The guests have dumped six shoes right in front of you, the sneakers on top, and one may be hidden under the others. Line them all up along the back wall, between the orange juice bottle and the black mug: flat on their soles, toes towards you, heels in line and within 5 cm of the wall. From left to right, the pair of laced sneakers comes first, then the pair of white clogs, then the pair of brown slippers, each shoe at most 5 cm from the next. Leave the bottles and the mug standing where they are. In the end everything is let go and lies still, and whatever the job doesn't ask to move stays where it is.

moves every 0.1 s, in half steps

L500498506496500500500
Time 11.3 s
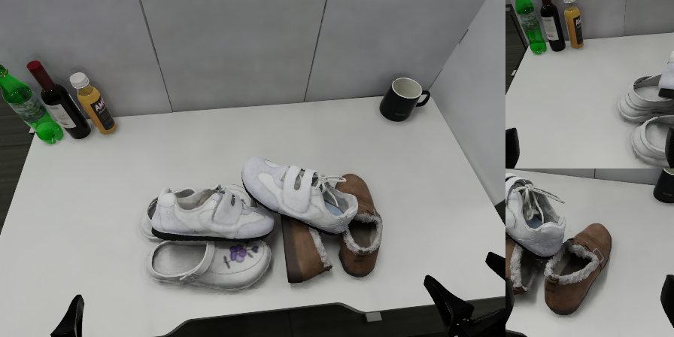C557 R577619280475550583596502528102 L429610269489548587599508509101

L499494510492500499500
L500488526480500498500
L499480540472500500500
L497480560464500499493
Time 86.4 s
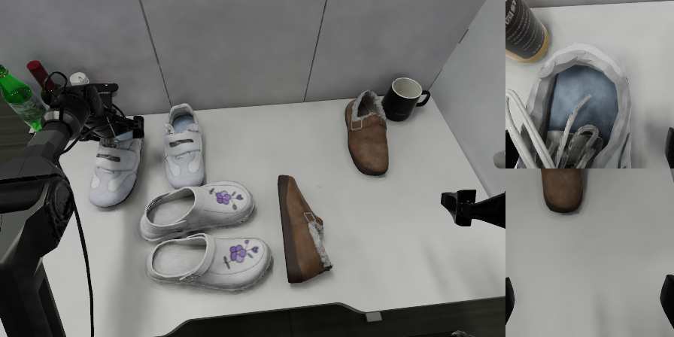C557 R595620309499580560600502499101 L416658378496593536600502505102

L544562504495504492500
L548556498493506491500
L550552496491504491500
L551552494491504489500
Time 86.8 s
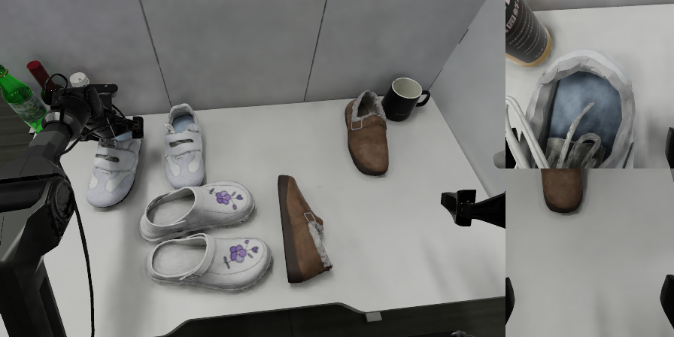C557 R595620309499580560600502499101 L416659379496593537600502505102

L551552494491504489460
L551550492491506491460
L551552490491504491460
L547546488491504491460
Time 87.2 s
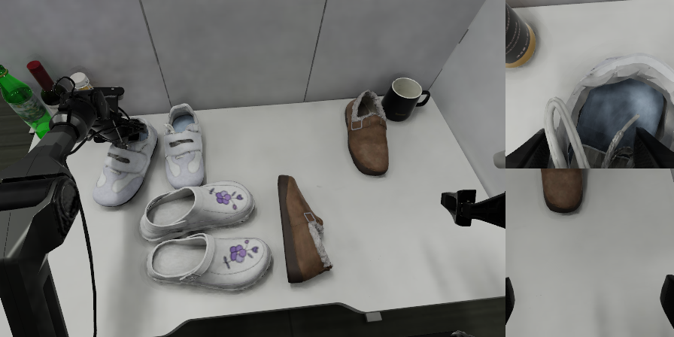C557 R595620309499580560600502499101 L419663379498593536600501503048

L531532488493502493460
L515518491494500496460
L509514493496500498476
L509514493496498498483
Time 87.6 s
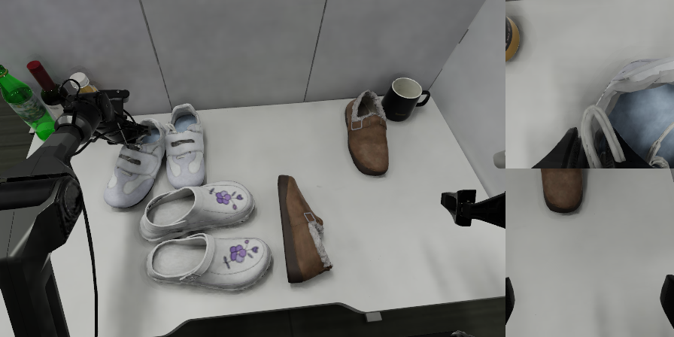C557 R595620309499580560600502499101 L421664379500593536600500502018

L507512493496498498483
L507512493496498498483
L507502493
L509492493
L507468493
L506444495
L506438495
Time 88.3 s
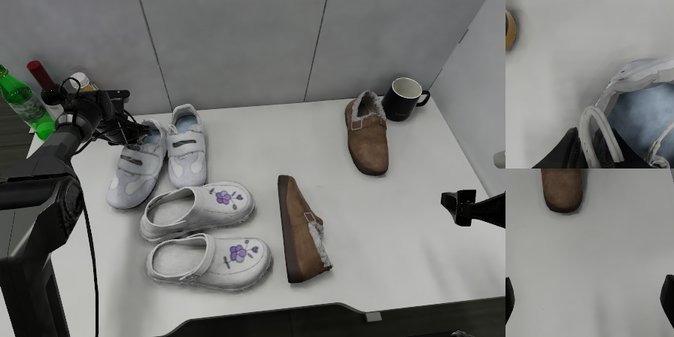C557 R595620309499580560600502499101 L422664377501595531600498503018

L502430500
L495432510508500501490
L491434517512500503490
L488438521514500503490
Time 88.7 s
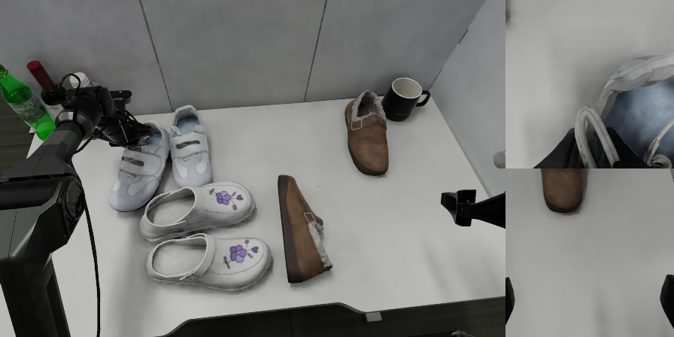C557 R595620309499580560600502499101 L424663375502596527600497503017

L488438521516500503490
L488440521516500503490
L488440521516500503490
L488446521514500503490
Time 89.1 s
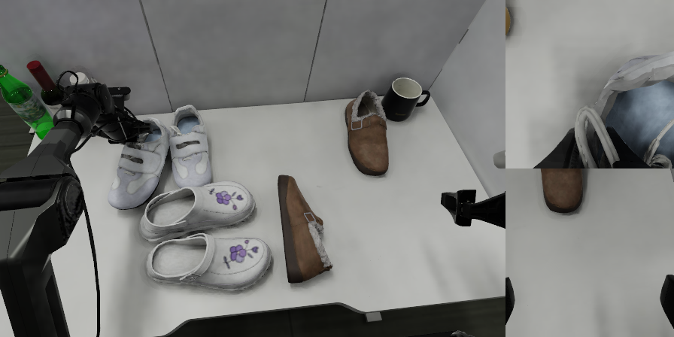C557 R595620309499580560600502499101 L424659376502596529600497503017

L489460517512500503490
L487480507506500502490
L488498501
L490506499
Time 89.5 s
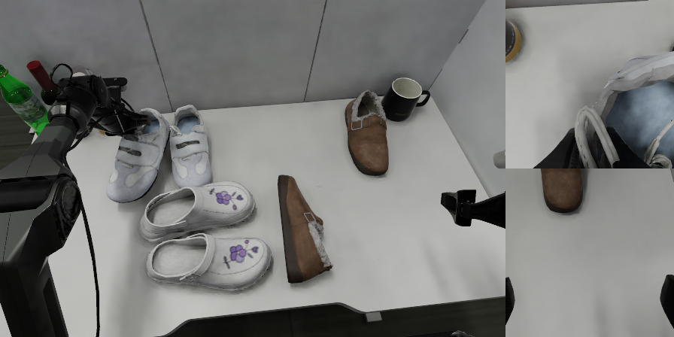C557 R595620309499580560600502499101 L424655378502594533600497503017

L490506499
L492506499
L494506500
L496506500
L496504500
L498504500
L498504498
L500504498
L500504500
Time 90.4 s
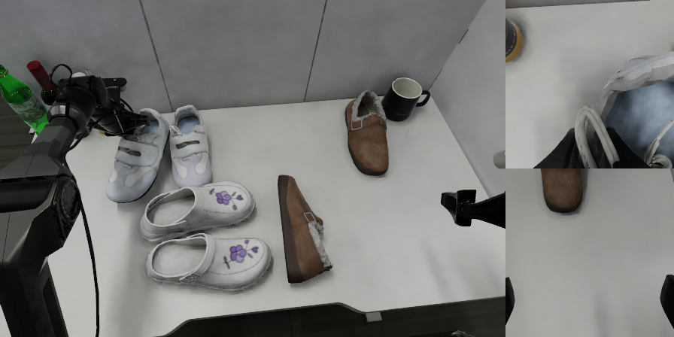C557 R595620309499580560600502499101 L423655378501594533600497503017

hold
hold
hold
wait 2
L498496506500496500490
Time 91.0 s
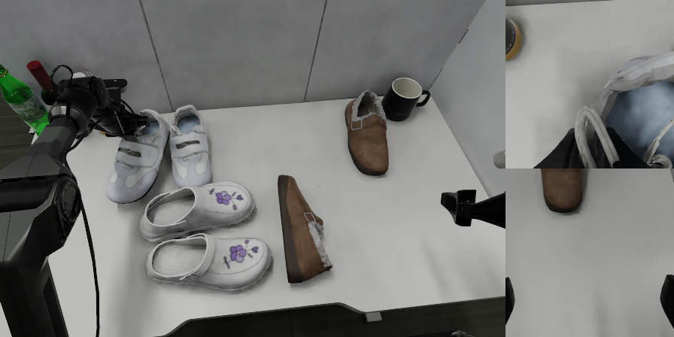C557 R595620309499580560600502499101 L423656378501594533600498503017

L493496509500494502490
L486496519500484506490
L478496522499476508490
L470496526499468510490
